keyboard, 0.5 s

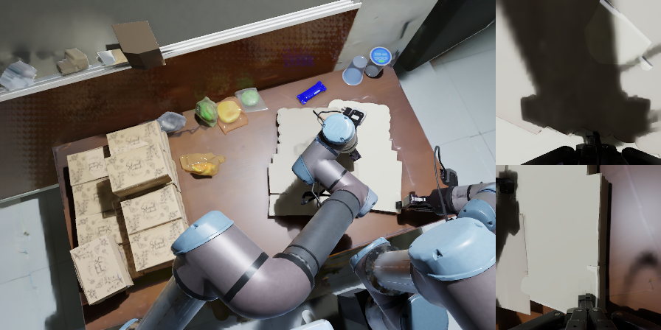R 470 1110 214, -57 82 7, 81 58 -10, 0. L 327 1109 410, 35 92 20, -48 0 88, 0. Camera 1146, 0 95 30, 100 0 0

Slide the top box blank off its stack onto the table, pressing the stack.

L> a19 r1 s6
